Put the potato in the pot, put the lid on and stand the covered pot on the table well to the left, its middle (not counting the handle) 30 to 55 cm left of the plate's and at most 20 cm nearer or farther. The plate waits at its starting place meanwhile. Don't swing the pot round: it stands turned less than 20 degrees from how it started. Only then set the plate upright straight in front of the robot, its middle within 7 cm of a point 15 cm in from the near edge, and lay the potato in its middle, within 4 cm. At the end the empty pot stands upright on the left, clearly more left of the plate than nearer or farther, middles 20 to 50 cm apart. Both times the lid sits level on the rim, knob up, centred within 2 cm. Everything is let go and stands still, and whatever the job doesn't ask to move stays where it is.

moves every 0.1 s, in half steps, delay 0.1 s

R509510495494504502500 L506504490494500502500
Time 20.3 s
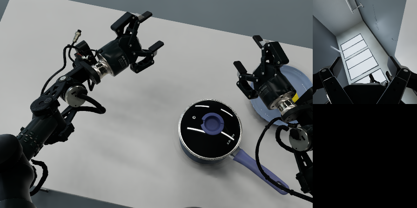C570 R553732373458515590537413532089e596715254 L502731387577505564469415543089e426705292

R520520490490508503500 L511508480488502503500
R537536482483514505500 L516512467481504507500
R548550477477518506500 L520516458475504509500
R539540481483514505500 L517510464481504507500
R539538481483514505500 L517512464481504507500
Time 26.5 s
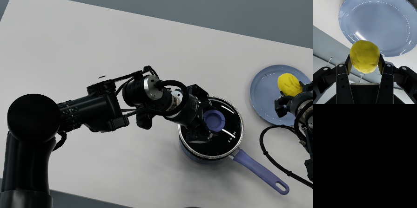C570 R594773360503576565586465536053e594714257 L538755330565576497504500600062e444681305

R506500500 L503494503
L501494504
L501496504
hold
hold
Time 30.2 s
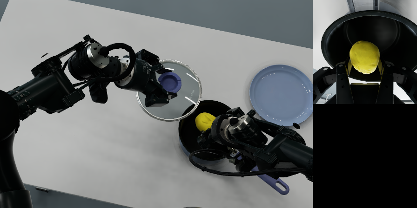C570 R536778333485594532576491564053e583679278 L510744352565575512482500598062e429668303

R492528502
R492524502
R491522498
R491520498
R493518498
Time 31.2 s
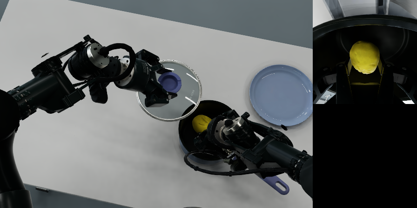C570 R535786335485594532576490564053e578685279 L510744352565575512482500598062e429668303

R495502495 Le502490501
R495502495
R495502495
R495502495
R495502497
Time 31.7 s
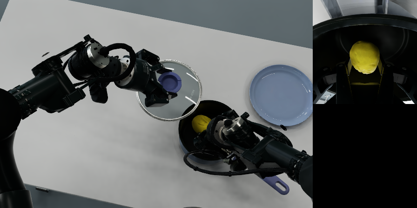C570 R535786335485594531576490564053e577685279 L510744352565575512482500598062e430667303

hold
hold
R500500500500500500514
R500500500500500500513
R500500500500500500511
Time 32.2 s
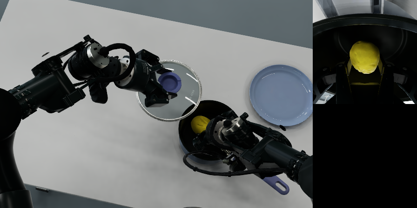C570 R535786335485594531576491565063e577685279 L510744352565575512482500598062e430667303

hold
hold
hold
hold
R501490498
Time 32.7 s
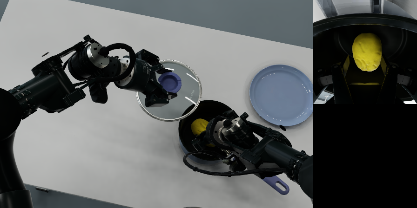C570 R534786335485594531576491565065e578684279 L510744352565575512482500598062e430667303

R503480495
R510444491
R513416486
R515396488
R517392485
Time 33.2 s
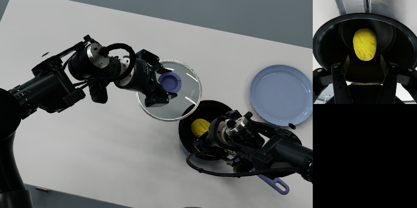C570 R535772330485594530576492565065e583674279 L510744352565575512482500598062e430667303

R514414492
R512440497e501432489
R508472498e493454496
R506486507
R502496501
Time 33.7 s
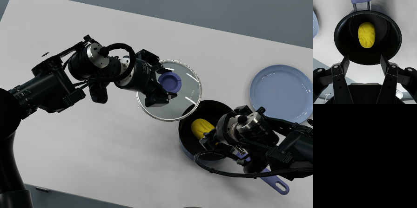C570 R537759328485594531576491565065e588661276 L510744352565575512482500598062e430667303

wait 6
R512496491501498504500 L514504490
R524492481502498508500 L526510481500504500490
R543488468501498512500 L542518464499510498490
R553484459502498516500e566472453 L551522459499512498490
R556484460502500516500e563472448 L552524455498512501490
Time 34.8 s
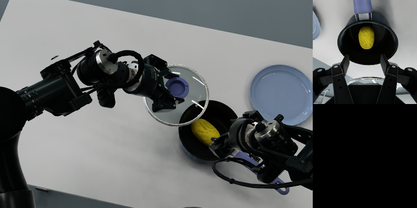C570 R545757322476592532575496567065e597659269 L517747347566575509487499599062e433669304

R554480461502498516506 L553524457498512501490
R555480458502496516506 L552526455498514501490
R559480457502498516500 L554526455500514500490
R535488476503502510500 L534516472500508500490
R535488476503502510500 L529518476500506500490
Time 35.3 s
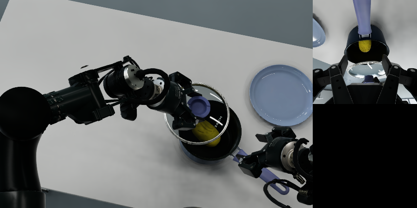C570 R557753313464587534573504568070e612655254 L530752337566575502497500600062e442673305

R544484462502496514500 L535526474500508500490
R561484457502498516500 L543532460498510499490
R537490476501500510500 L526522474498506501490
R532492479500502508500 L511520487
R533488475503498510500 L505520495
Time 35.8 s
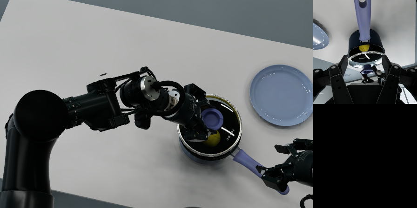C570 R566749305453582533569511571070e619655241 L537757332566575499502499600062e447676305

R539490475501500510500 L504522491498502501490
R532492479500500508500 L504518493
R524494483502500506500e512510468 L503516495
R518496489 L503512495
R514498492501502504500 L499508496
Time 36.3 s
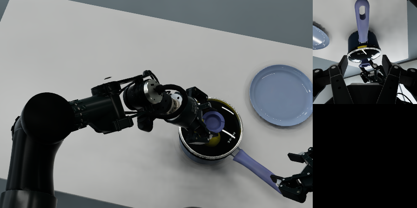C570 R573747299448578534568515572070e622655233 L538761331566575498502500600062e449679305

R512498491 L499508496
R514500490499500504500 L498508499
R512498491 L498508499
R516498490501500502500 L498506499
R510498491 L499506498
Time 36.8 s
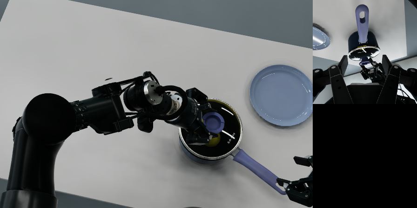C570 R575746297445576534567516572070e623656230 L538762331566575498502500600062e449679305

R507500496 L499504498
L499504496
L497504497
L497504497
hold
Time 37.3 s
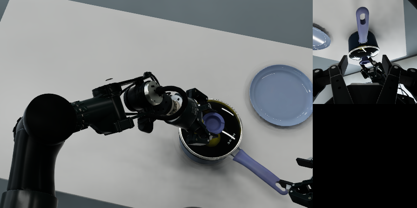C570 R576746297445576535567516572070e623656228 L538762331566575498503500600062e449680305

hold
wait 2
L500500500500502500521
L500500500500502500521
L500500500500500500518
hold
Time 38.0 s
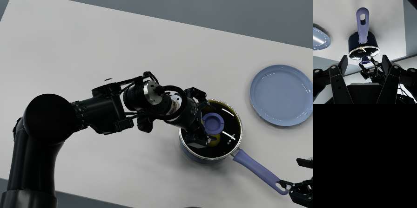C570 R576746297445576534567516572070e623656229 L538762331566575498503500600081e449679305

hold
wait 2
R500512500 L496492501
R500524500 L492482500
R498542501 L481458505
R498554499 L471438508
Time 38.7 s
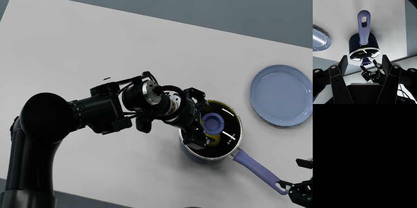C570 R577750297445576535568516572070e623657231 L536759330566575497504501600081e446677305

R497542497 L476448511
R497528497 L470456518502494499500
R498522501 L459456525502490499500
R498520499 L458458530502490499500
R498512499 L460466529502492499500
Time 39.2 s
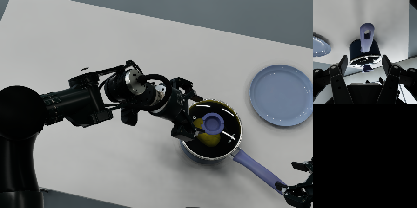C570 R577758297445576535568516572070e623660235 L527748334566575501498500600081e438669305

R496504501 L464474528501492498500
L466480528502492499500
L474482519500494500500
L479484516
L485488512502496499500
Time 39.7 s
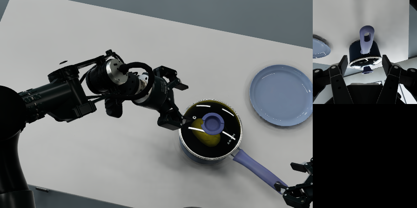C570 R577758297445576534567516572070e623661236 L520743339566575504493501600082e432666304

L487490512
L488490509
L488490509500498500500
L489492511
L488492509500496500500
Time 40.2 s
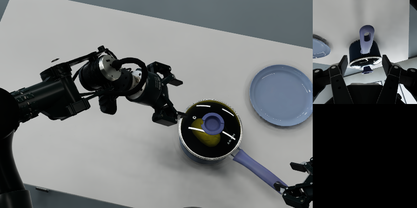C570 R576758297445576534568516572070e623661236 L517742341566575506491500600082e430665303

L490492509
L495494505
L499496502
L499496502
L501496502
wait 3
R499514498
R497526497
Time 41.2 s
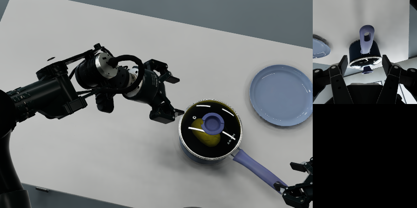C570 R576759297445576535567516572070e622662237 L515741342566575507490500599082e429664303

R495540495
R494544493
R494542493
R497532495
R495524497
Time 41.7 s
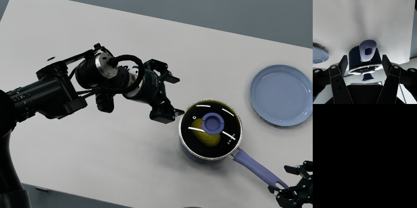C570 R575768296445576534567516572070e622666242 L515741342566575507490500599082e429664303

R494520500
R494516502
R494516502
R496514501
R498510499
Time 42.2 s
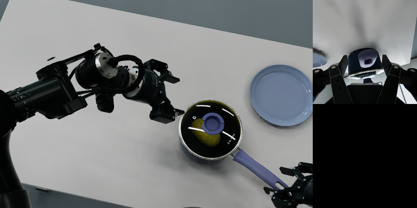C570 R573772296445576534567517572070e621669245 L515741342566575507490500599082e429664303

R497508503
R495508505
R497504503501500502460
R500502500500500500460
R500502500500500500460
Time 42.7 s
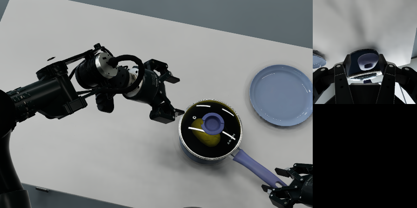C570 R573774297445576534568517572040e620670246 L515741342566575507490500599082e429664303

R500500500500500500460
R500500500500500500470
R502500499500500500470
R502500499500500500470
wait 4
R500498500
R500496500
R490492501
R478488504
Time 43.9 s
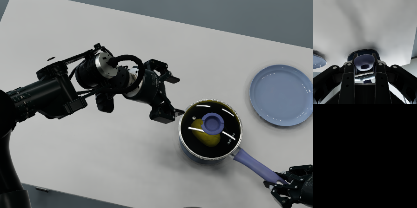C570 R572773297445576534568517572031e620670246 L515741342566575507490500599082e429664303

R457488509
R441488513
R427490513
R421494513501500502490
R442494507
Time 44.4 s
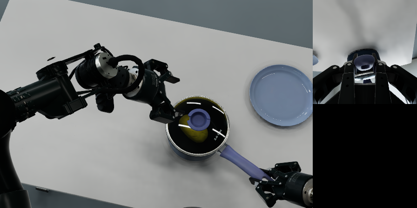C570 R559772300446576535569516570031e618670250 L515741342566575507490500599082e429664303

R442494507
R432498510
R442494507
R441496505501498502490e486518518
R432498510e482524525
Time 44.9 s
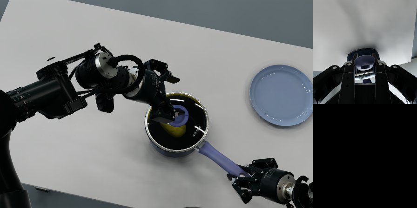C570 R547772302446577536570516570031e614673257 L515741342566575507490500599082e429664303

R442496507
R441498503
R432498508501502502490
R443496505
R442498501
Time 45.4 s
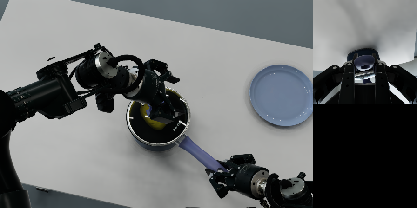C570 R533771305446576537570516569031e608678263 L515741342566575507490500599082e429664303

R432498508
R442496507
R441496505
R434498509500500500490
R444496507
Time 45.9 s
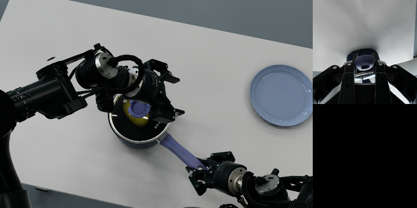C570 R519772307447576537571516568031e600682269 L515741342566575507490500599082e429664303

R443496505e469524516
R434498509500502500490e460530519
R443496505
R447500502
R446502506
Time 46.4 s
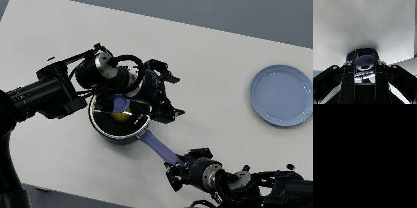C570 R507772309447576538572516568031e592687274 L515741342566575507490500599082e429664303

R444498507
R465498501
R471498499
R471500501
R469498502
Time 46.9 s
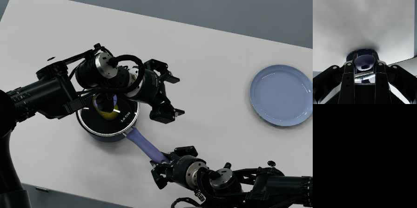C570 R498772311447576538572516568031e585690276 L515741342566575507490500599082e429664303

R475498500e487518499
R478498502e491518498
R484500500
R484500500501500502490
R482498501
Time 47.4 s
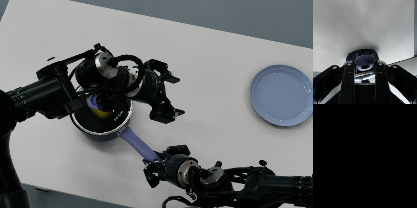C570 R494773311447576538572516568031e582692276 L515741342566575507490500599082e429664303

R480498501
R485496500
R491496498
R495498497
R495498497
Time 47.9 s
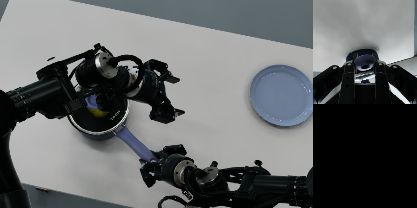C570 R492773312447576538572517568031e581693277 L515741342566575507490500599082e429664303

R496496499
R496496499
R496498499
R496498499
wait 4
R500500500500502500540
R500500500500502500540
R502502499499500498536
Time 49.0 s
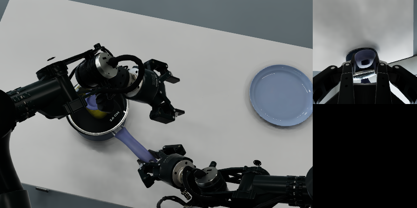C570 R491772311446575538571517568055e580693277 L515741342566575507490500599082e429664303

R504504499499500498517
R504504501
R504504501
hold
hold
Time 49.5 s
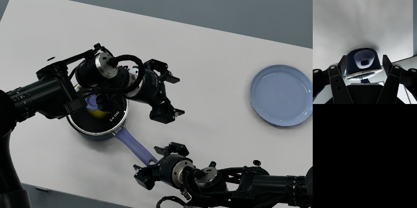C570 R492772311447576538571517568072e581692277 L515741342566575507490500599082e429663303

R506492498 L490502501501504504500
R511482495 L482504503504508507500
R518456497 L469506506506512513500
R521436501 L458506505507516519500
R518446506 L467504507506512515500
R538466511506496490500 L462504506507514517500
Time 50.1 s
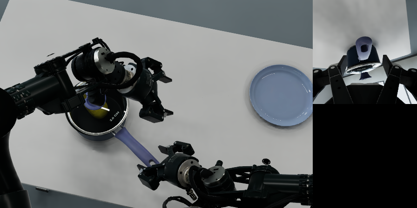C570 R495763310446576538571517568072e586687276 L508742343557582504501495600082e430661303

R560476515510494483500 L450508505508520523500
R545482515509498487500 L469504506506514515500
R547500514509496487500 L476504504505510511500
R559516513511492480500 L468508502506514515500e536456497
R573520518513494478500 L462506504507516517500e558436493
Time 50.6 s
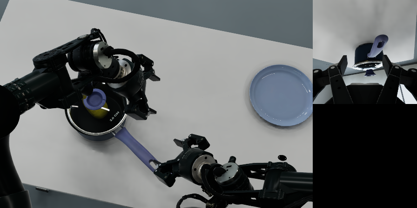C570 R508761313456579542569500573072e591680275 L499744343546589500515492599082e434655302

R569518517513492478500 L461500510510518520505
R571518516511492478500 L461502508508518521505
R569518517511492480500 L462504506507516519500
R571518516513494478500 L462504506507518519500
R570518514513494478500 L462504504505518519500
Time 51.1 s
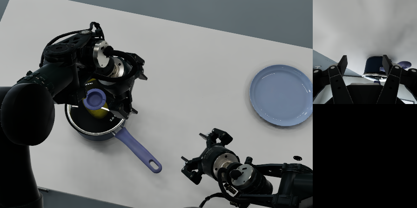C570 R526767318468581548561479576072e595676273 L489745345531595502531488594086e448644300

R568518515513492478500 L462506504505516519500e553484488
R571520516511494478500 L462504504505516519500
R571518518513494478500 L460504504505516519500
R571518518513494480500 L462504504505516519500
R571518516513494480489 L461506502505516519500
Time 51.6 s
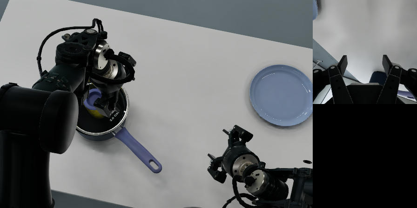C570 R543772322480580556549459577072e598675272 L478746346515599504546490588086e457641297

R573520518513494478489 L463506502505518517500
R571520516511494478492 L462504504507516517500
R571520516511494478488e523518484 L462504504507516517500
R571520516513494480490e526522481 L461504502505516517500
R573524512511496480493 L461504502507516517500
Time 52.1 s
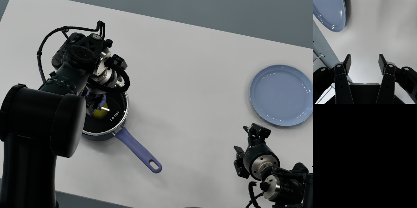C570 R561776327491576565534441573053e601677270 L468748347500600508560494580086e460640296

R573522512511494478488 L466506503507516517500
R572520514511492478490 L468506502505514517500
R572520514511494478494e520526480 L468506502505514517500
R566518514511496480489e521532478 L476506502503510512500e498500501
R560520507509498485489 L487504499502506508500e492500502
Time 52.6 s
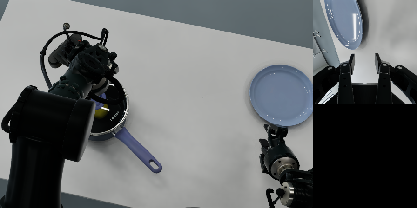C570 R578781331500569572517429568039e604682267 L460749348487598514570499571086e463640295

R547514506507496488493 L493506498
R536510505506498490500 L496506499501502502500
R530508504504498491500e514520482 L496504499501502502500
R519506503502498493500e515520479 L495504497
R525508500503502495500 L498502499
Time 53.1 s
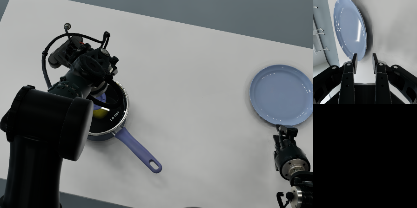C570 R586784332503565576508424565033e606686264 L459750348486598515571500570086e462640295

R519506501
R516504504503500495500
R515504502503498495500
R513506501503498495500e512516482
R511504503e513518480
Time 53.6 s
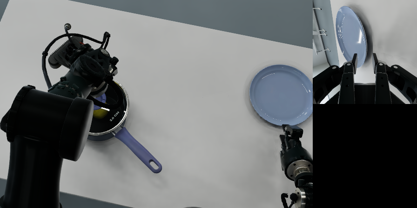C570 R589785333504563578503422562033e607689262 L459750348486598515571500570086e462640295

R516504498
R510502497
hold
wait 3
L500512500
L501522502
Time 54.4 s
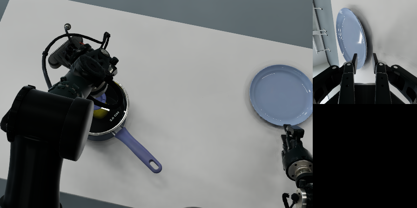C570 R591785333505563578504422563033e608691260 L459751348485598515571500570086e463641296

R501508512 L504540501
R502518524 L506554500
R495518535e486528502 L506552498
R495516536e484528502 L504544499
R499512527 L502528499e483520513
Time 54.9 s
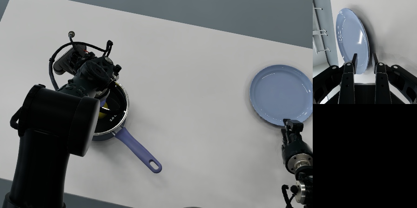C570 R593788340506563578504422562033e606694261 L459761349485598515571500570086e463648299

R494506518 L503516497e480512510
R493506506500498500482 L502506499499500498460
R493512496500498500482 L502502499500500500460
R493514489500498500474 L502500501500500500460
R493512489501498502483 L502500499500500500460
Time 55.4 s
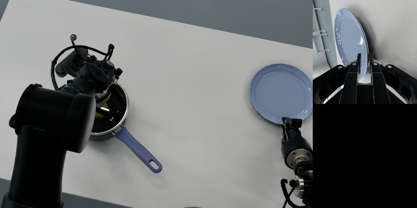C570 R592790341506563578503422563007e605696261 L459763349484598515572501570062e461650300

R495508495501500502494 L504500499499500498460
R496504499 L504500499499500498460
R494498500 L504496499
R494494500 L502492499
R496478499 L502474501
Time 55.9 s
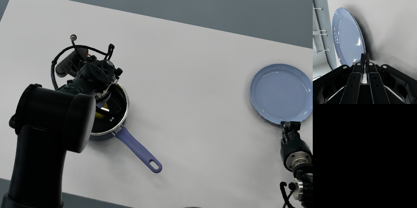C570 R591791340505563578504422563004e605696260 L459763348485598515572501570062e461649300

R501464502e522478488 L501458502
R501464504e522480488 L502456506e485468490
R502470501 L499462504e485474491
R501482502 L499478504
R499490504 L499490504
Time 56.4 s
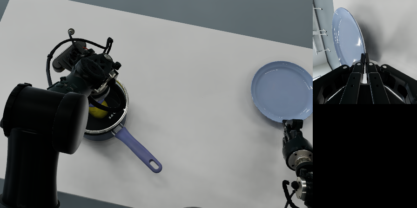C570 R592784340505563578504422563004e608693259 L460755348485598515572501570062e459644298

L499496502
L499496502
L499496502
L499496502
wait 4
R489500490500494500497 L482500494
R476500481500488500497 L466500488
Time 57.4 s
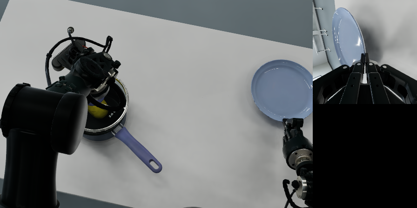C570 R591784339504562578503422562004e609692259 L458755348485598515572500569062e458643298

R463502470500482500497 L446500483
R456502466500480500497 L437500480
R453504463498478501497 L430500477
R471502477498486501497 L459498486
R473502476500488500497e510504485 L461498486
